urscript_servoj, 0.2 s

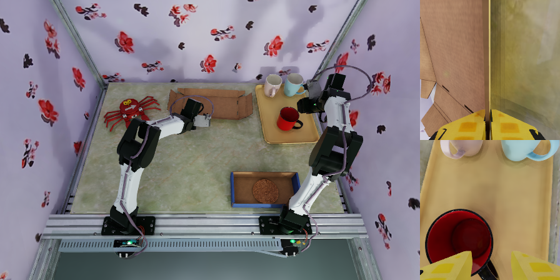R joints -21 111 96 -44 -18 -26, 473 -427 154, 56 12 -82, 19 -98 -1, 31. L joints -29 126 84 -9 -19 70, 502 85 27, 69 -1 -73, -73 3 -69, 2. Camera -174 2 949, 51 -1 -86, -1 -100 1
servoj([-0.3612, 1.9392, 1.6804, -0.7737, -0.3137, -0.4584]) # right
rq_move(170) # right
servoj([-0.5120, 2.2027, 1.4731, -0.1507, -0.3393, 1.2180]) # left
rq_move(249) # left

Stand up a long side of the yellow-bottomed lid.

servoj([-0.3591, 1.9429, 1.6750, -0.7745, -0.3113, -0.4557]) # right
rq_move(166) # right
servoj([-0.5118, 2.1934, 1.6135, -0.4392, -0.2772, 1.1766]) # left
rq_move(255) # left
